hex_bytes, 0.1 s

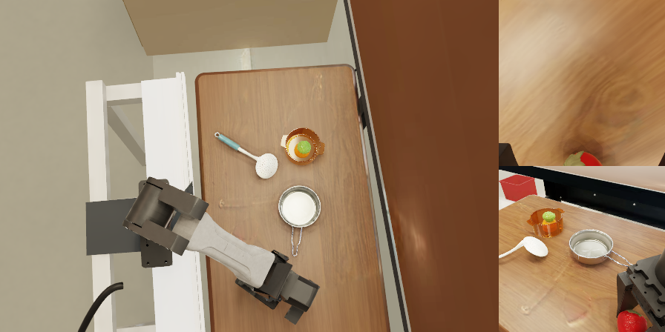R -3 1275 71, -2 100 1, -57 0 -82, 36. Camera 1298, 0 97 23, 100 0 0

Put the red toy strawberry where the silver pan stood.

7CB71F76880B82E730AF2
